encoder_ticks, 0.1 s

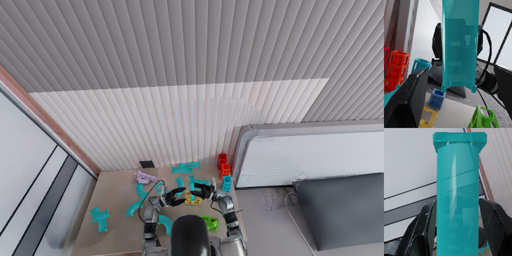R joints -22 -15 4 0 54 18 64, 278 -14 232, 18 86 47, 95 -3 -32, 39. L joints -22 22 1 2 -43 26 -76, 266 25 191, 9 -94 33, -95 3 32, 61. Camera -47 -11 1051, 66 -4 -75, -10 -99 -3
1799,1874,2094,2051,2660,2251,2773,39,1798,2296,2056,2074,1557,2347,1183,61

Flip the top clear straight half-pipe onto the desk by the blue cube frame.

1799,1874,2094,2051,2660,2251,2773,0,1797,2288,2049,2066,1560,2348,1195,60
